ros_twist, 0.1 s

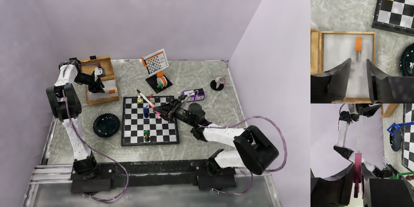R 243 -17 213, 56 83 -9, -15 0 -99, 14. L 458 291 97, 16 -75 -64, -98 -21 0, 33. Camera -173 22 953, 52 -4 -86, -4 -100 2

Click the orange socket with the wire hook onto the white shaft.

right_twist: {linear: {x: 0.000, y: 0.000, z: 0.000}, angular: {x: 0.00, y: 0.00, z: 0.00}}
right_gripper: {position: 0.000}
left_twist: {linear: {x: 0.014, y: -0.066, z: -0.063}, angular: {x: 0.04, y: 0.05, z: -0.02}}
left_gripper: {position: 0.033}
